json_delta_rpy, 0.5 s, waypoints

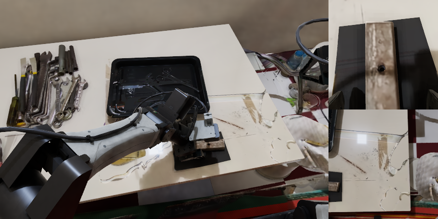R 272 -361 306, 48 0 -88, 0 -100 -1, 98. L 261 -127 31, -9 -65 -76, -99 13 0, 73. Camera 48 28 614, 52 -10 -85, -18 -98 1

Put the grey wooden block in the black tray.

{"left": {"position": {"x": 0.3, "y": 4.4, "z": -20.1}, "rotation": {"roll": 2.1, "pitch": 0.5, "yaw": 1.6}, "grip": 0.73}}
